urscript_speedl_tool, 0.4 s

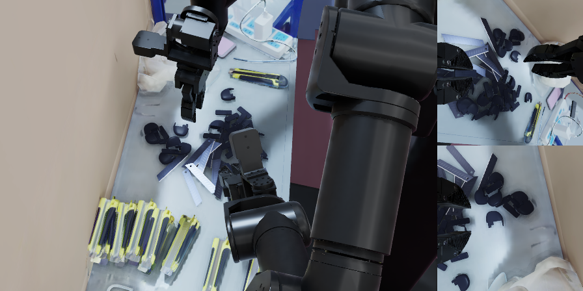R -58 1015 804, -3 100 0, 32 1 95, 35. L 26 1009 636, -23 66 72, 95 0 31, 10. Camera 1107, 0 82 57, 100 0 0

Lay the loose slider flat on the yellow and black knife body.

speedl(in_tool([0.022, 0.002, 0.012, 0.03, 0.06, -1.10]), a=5) # right
rq_move(153) # right
speedl(in_tool([-0.193, -0.019, -0.194, -0.62, 0.12, 0.54]), a=5) # left
rq_move(255) # left
